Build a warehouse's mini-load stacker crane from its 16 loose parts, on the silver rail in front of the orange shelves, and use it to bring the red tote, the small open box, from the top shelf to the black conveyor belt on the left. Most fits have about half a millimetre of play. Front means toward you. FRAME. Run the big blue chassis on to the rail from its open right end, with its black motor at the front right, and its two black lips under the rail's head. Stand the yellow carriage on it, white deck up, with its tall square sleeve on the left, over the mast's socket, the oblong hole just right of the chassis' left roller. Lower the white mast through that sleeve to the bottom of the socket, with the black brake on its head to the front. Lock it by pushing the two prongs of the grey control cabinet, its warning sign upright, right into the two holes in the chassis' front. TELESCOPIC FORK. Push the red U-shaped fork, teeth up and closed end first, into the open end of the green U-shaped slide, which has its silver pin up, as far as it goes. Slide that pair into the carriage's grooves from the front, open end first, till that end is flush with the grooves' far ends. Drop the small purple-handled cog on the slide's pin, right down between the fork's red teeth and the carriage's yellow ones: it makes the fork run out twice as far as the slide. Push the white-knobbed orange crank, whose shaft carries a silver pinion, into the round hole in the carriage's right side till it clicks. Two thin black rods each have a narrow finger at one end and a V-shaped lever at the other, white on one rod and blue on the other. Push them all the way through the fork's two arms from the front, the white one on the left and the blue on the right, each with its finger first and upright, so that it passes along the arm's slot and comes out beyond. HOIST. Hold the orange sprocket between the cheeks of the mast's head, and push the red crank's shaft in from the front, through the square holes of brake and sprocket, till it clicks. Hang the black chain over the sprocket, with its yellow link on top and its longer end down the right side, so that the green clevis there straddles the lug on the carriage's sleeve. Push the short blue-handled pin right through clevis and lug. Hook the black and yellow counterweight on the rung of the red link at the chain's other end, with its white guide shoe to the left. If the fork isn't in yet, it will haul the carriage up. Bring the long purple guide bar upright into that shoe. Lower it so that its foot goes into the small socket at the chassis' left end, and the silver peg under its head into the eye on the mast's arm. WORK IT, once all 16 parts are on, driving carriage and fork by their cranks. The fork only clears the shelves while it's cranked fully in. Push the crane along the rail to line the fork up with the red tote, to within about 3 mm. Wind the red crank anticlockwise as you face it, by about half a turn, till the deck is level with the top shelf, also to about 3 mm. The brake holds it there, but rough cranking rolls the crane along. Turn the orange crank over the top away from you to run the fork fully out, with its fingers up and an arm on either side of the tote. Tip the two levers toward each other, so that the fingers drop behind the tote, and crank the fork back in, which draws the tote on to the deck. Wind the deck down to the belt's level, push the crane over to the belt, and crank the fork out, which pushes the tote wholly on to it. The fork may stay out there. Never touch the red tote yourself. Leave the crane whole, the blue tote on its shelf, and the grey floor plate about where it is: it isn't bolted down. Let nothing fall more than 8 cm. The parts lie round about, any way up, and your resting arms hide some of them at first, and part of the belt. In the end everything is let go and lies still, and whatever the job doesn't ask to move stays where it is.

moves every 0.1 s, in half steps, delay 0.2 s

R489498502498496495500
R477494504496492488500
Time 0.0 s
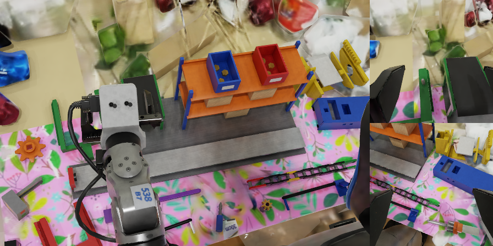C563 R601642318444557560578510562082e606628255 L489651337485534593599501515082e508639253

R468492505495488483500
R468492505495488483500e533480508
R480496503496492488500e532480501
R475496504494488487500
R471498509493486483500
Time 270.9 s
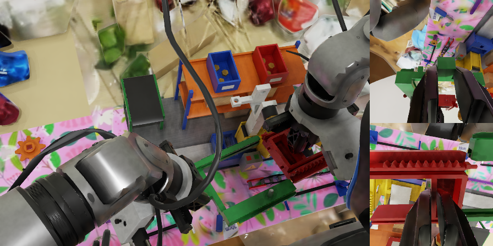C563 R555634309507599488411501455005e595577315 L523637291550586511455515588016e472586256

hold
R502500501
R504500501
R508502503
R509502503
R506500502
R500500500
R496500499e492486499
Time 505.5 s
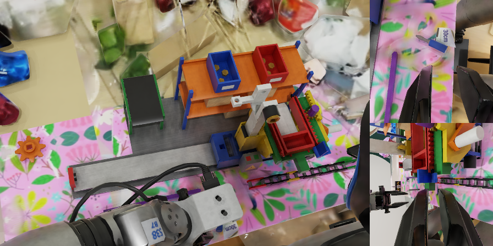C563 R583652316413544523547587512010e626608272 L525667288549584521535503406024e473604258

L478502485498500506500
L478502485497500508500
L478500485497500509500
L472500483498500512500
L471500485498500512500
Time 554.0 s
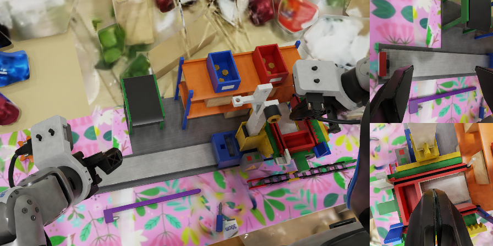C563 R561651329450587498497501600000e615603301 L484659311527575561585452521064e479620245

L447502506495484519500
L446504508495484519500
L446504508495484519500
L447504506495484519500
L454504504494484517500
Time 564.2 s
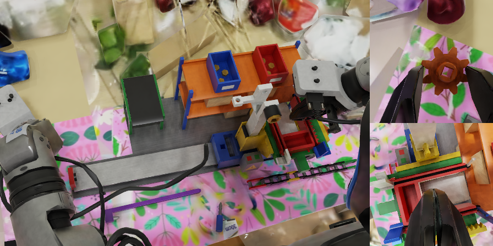C563 R561651329450587498497501600000e615603301 L452670322466585541578500563042e483620267

L517474530523510502490
L519474530525512503490
L523478525523512502490
L525480524525514503490
L521480525523512502490
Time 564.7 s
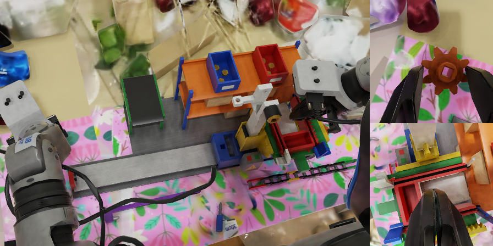C563 R561651329450587498497501600000e615603301 L456667326469578555583494555042e483622263

L522480523523512502490
L525480520520512503490
L528482517520514503490
L528482517520514503490
L527482514520514503490
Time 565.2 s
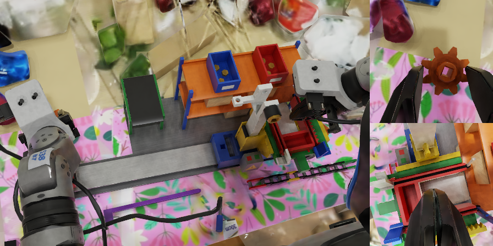C563 R561651329450587498497501600000e615603301 L462664330474568568588488545042e484624258

L529480515520514503490
L529480513520514503490
L530480511520514503490
L521484508514510503490
L521484508512510502490
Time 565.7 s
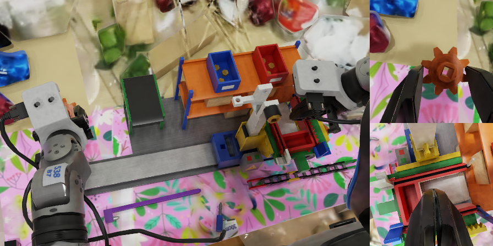C563 R561651329450587498497501600000e615603301 L468662333481558579593484534042e484626255

L524484504514512503490
L528484504516512502490
L530480505518514502490
L524482504514510503490
L523484502514510503490
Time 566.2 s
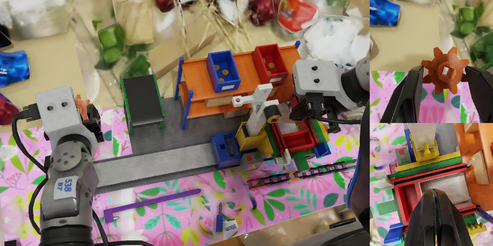C563 R561651329450587498497501600000e615603301 L474659334488549586596483523042e485627251

L526484499514512503490
L530484498516514504490
L532482499516514504490
L528482499514512503490
R495500492498504506500 L527484497514512503490
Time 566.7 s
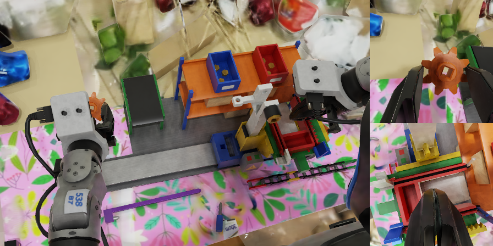C563 R561651329450587498497501600000e615603301 L480656334495541591598483513042e486628248

R490498486497508509500 L527484495514512503490
R486494480495512515500 L530484494514512503490
R484492479496512516500 L532482493514512503490
R484492479496510516500 L532484493514512503490
R482490481496510516522 L531484492514512503490
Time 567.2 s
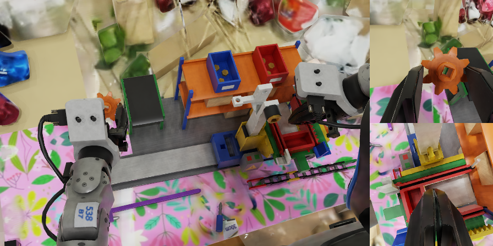C563 R560651326445584499504504600000e617604299 L486654333503532595599485502042e487629245

R482492481495510515522 L531486490514514503490
R482492479495510515514 L531486490514514503490
R484492479495512515500 L532486488514514503490
R484492479495512515500 L532484488514512503490
R486494484496508511500 L522488491509508503490
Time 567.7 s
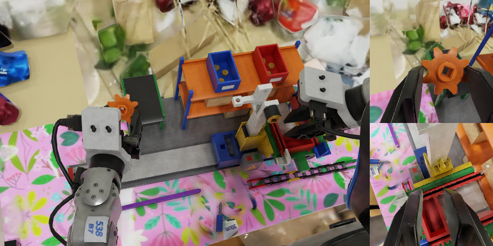C563 R557650323437578502512507599021e618606295 L493651331513523596599487490042e488629243

R487494483497506509500 L522488491509508503490
R488496481496508511500 L526490488509510503490
R485496476495510513500 L531490484512512502490
R484492479495510515500 L531490484512512502490
R482490479496508516500 L531490484511512504490
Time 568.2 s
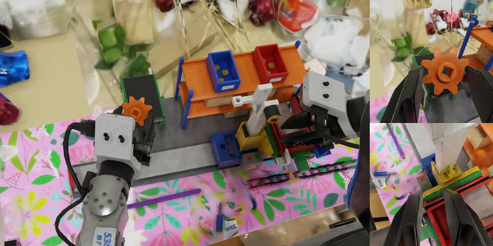C563 R555649320432573505519510598021e620608291 L498649329520517597598491482042e489630240

R485492482495506513500 L526490488509510503490
R485494482496506511500 L526490486509510503490
R486494480495508513500 L528492482509512503490
R485494476495510515500 L531494479511512504490
R485492477495510515500 L531492479511512504490e516506485
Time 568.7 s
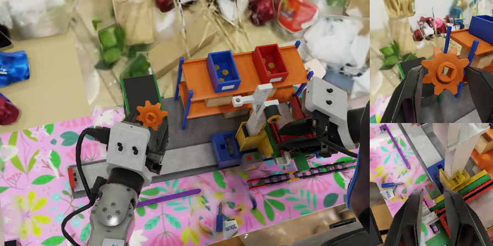C563 R553648317426567509524514596021e621611287 L504647326527511596596496473042e491630238

R482490479496508516500 L531492479511512504490
R484492479495506513500 L523494483509510503490
R487494478495506513500 L521492484509510503490
R485494477495508513500 L524496481509510503490
R485494476495510513500 L528500476507510505490
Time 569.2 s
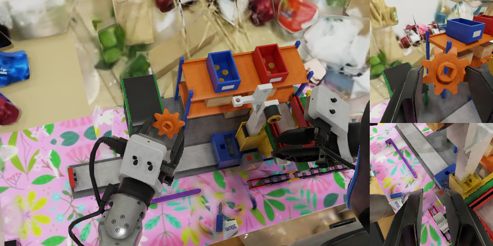C563 R551647314421560513530519594021e621614282 L510645323536504593593502464042e493631236

R484492475495508513500 L530500477509510505490
R484492475495508515500 L532498476509512505490
R485492477495508515500 L529496479509512505490
R485494476495508513500 L528504476507510505490
R485494476495508513500 L528504476507510505490
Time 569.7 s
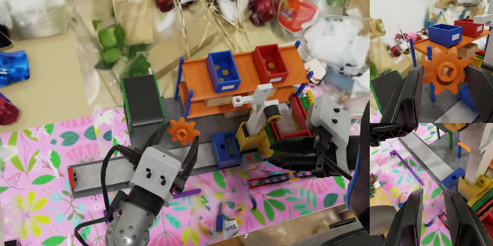C563 R548646310417553518536524590021e621616277 L517645319544499590590509457042e494631234

R484494473495506513500 L529506474507512505490
R484496473495506513500 L527504474507512505490
R485494476495506513500 L526506475505510504490
R485496476496506511500 L525506477505508504490
R487496478497504509500 L522504480503508503490
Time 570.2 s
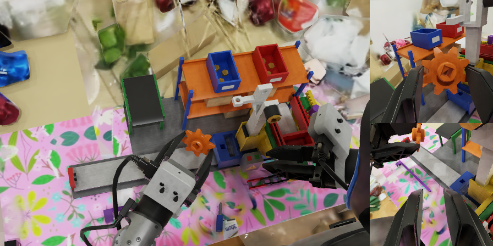C563 R546645307415547523540530587021e620618271 L522645315551496586585516450042e495631233

R487496476497504509500 L518506481501506503490
R489496477495502509500 L517508483501506503490
R489494477495502509500 L517508483504506501490
R489494479495502509500 L514510484502506501490
R489496479495502509500 L514510484502504501490
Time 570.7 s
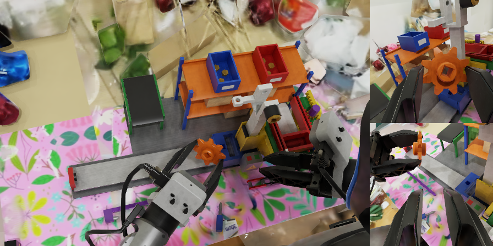C563 R545644305414543526542532585021e620619267 L526645312556495583581521446042e495631232

R489496479495502507500 L514508486500504500490
R489496479495502507500 L512508485500504500490
R489496479495500507500e503496492 L509508486
R490496481495500507500e504494495 L511510487500504500490
R490498479495500507500 L511508487
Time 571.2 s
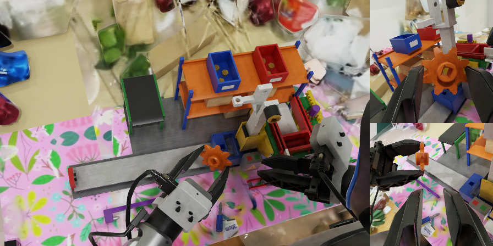C563 R544644304413540529543535583021e619619265 L528646310559494581579524444042e496631232

R492498480495502507500 L511508487500504500490
R492500480494502506500 L511506487500504500490
R492498482495502507500 L511508487
R490498481495502507500 L511508487500502500490
R490500479494502506500 L511508487500502500490
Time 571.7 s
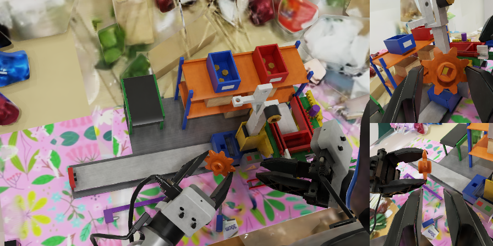C563 R543643303412537530544536582021e619619264 L530647308561494579577526442042e496631231

R490500479494502506500 L511508487500504500490
R492500482494500504500e503496497 L509506488
R493498485e504494501 L507506492
R495500483 L505504493
R495500483494500504500 L504504495
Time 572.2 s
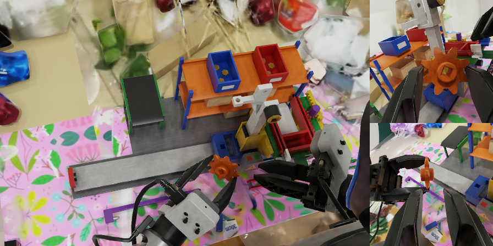C563 R543643302412536532545536582021e619619263 L531647307563494577575529441042e497632231

R493500483494498504500 L504504495
R493500483495498502500 L504504495
R493500483495498502500 L504504495
R495500483493498502500 L504504495
R495500483493498502500 L504504495
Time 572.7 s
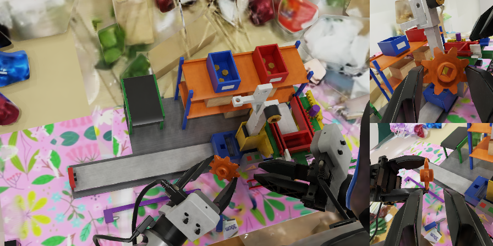C563 R543643303412536533545536581021e619619263 L531647307563494577575529441042e497632231

R495500483495498502500 L504504495
R493498485494498504500 L502504494
R493498485494498504500 L501502496
R493498485494498504500
R493498483494498504500
R493498483494498504500
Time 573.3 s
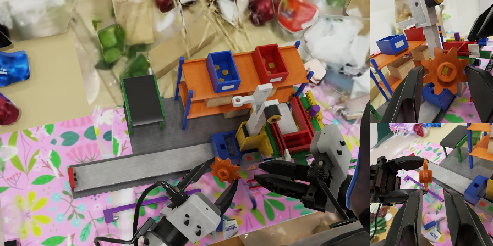C563 R543644302413536532545536581021e619619263 L532648306563494577575527440042e497632231

R494498487
R496498488
R496498488
R496498488
R495498490
R495498490
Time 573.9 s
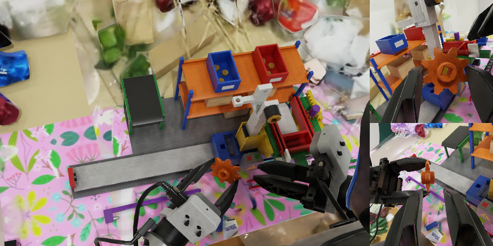C563 R542643302412535532544537581021e619619264 L532648306563494577576527440042e497632231

R496500488
R496500488
R498500489
R496500488
R496500488
R496498488
R496500488
R496498488
R495498490
R495498490
R496500488
R498500489
R496500488
R496500488
R496500488
R496500488
R497498490
R498500489
R498500489
R495498490
R489500494
R485502495499498502500
R484504492
R486508493
R485508495499500497500
R485508495
R488506491
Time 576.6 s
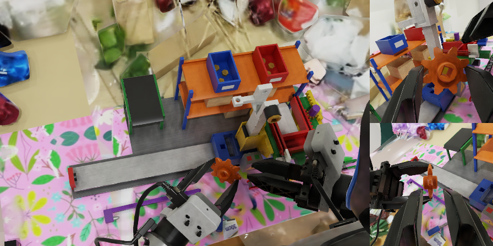C563 R539643303412534532544537582021e617621265 L532648306563494577576527440042e497632231

R490506492
R489506494
R488506493
R490506492
R490508492
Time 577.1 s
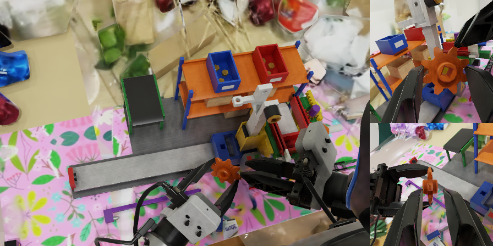C563 R537644304412535532545537582021e616623266 L532648306563494577576527440042e497632231

R490506492
R488506493
R488506491
R490506492e498502510
R490506492e499500508
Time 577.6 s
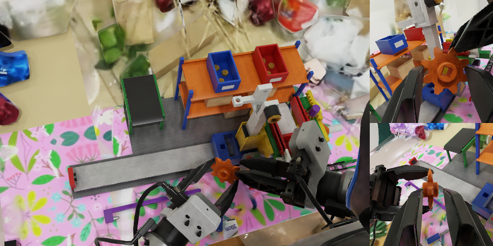C563 R536645304412535532545537582021e614624267 L532648306563494577576527440042e497632231

R490504492
R488504491
R491502490
R493500491
R495500490
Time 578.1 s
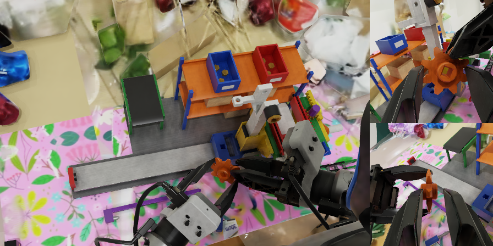C563 R534646305412536533545536582021e613625269 L532648306563494577576527440042e497632231

R495500490
R495500490
R495500490
R495500490
R495500490
R495500490
R497500490
R498500493
R499498496
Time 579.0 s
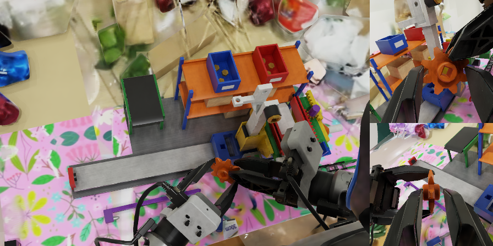C563 R534646304412536532545536582021e613625269 L532648306563494577576527440042e497632231

hold
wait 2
R499498497501498503479
R498500499502498501479
R498500499502498501492
R498500499500498500495
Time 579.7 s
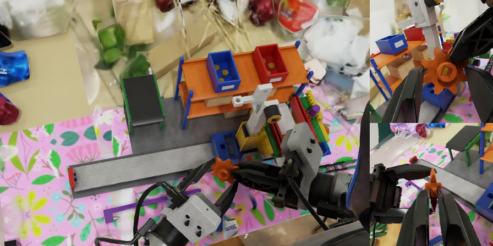C563 R534646304412535532544537582005e613625268 L532648306563494577576527440042e497632231

R498498499500498500495
R498498499502500501495
hold
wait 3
L500500500500500500517
L500500500500500500517
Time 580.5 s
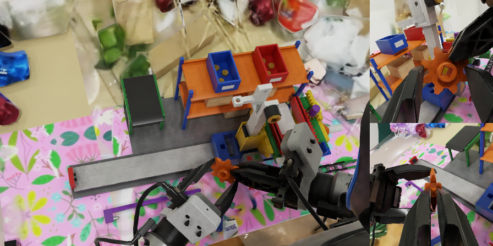C563 R534646304412535532544537582005e613625268 L532648306563494577576527440042e497632231

L500500500500500500512
hold
hold
hold
hold
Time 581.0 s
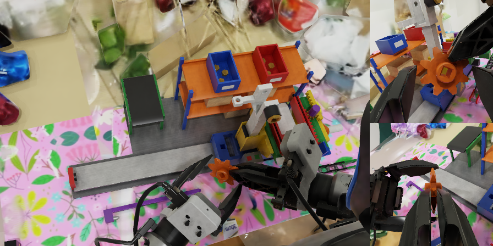C563 R534646303412535532544537582005e613625268 L532648306563494577575527440057e497631230

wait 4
R503494497500488511495 L493500491
R507486492503478520495 L483502481
R508492496503486516495 L484500486
R506494500502490511495 L481500487
R504494501501492509495 L480502484
R504496501501490509495 L476502478
R504496501501492509495 L477502481
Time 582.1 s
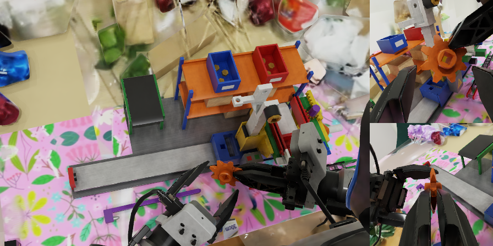C563 R534643302405524521530539587005e615624269 L530648302564494577575527440057e496630229

R504496499501492509495 L478502484
R506496500499494508495 L479502486
R506500502498496506495 L484502492
R506496500500492511495 L489502496
R507492498501486515495 L492502499
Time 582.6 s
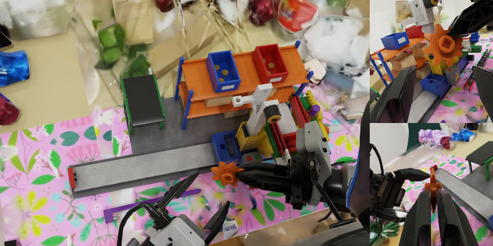C563 R535642301403518515521539590005e616623269 L526648299564493577575527440057e495628227

R506490500503484516495 L494502500
R508490501501486515495 L494502500
R509490499501486515495 L494502500
R508490501501488515495 L494502500
R508492503502490513495 L493502502
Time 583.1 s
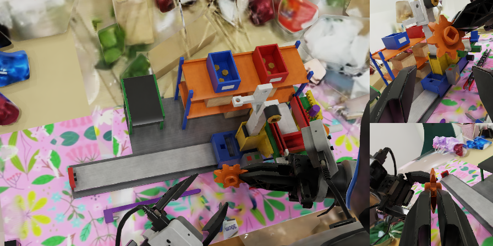C563 R536640300400506503505539592005e615623271 L526648298564493577575527440057e495628227

R506492502500490513495 L493502502
R506490502501488515495 L494502500
R506490502501488515495 L494502500
R508492503501488515495 L494502500
R508490503501490515495 L494502500
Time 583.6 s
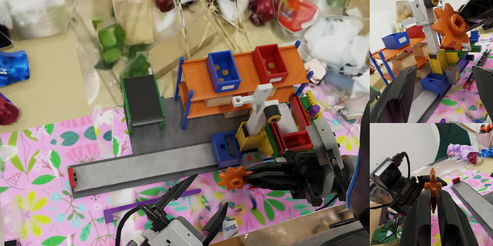C563 R537638298400496492491536593005e614624273 L526648298564493577575527440057e495628227

R508490503499490515495 L494502500
R508490503499488515495 L493502502
R508490503502488513495 L493502502
R505494504501494509495 L494502500
R504498506 L494502500
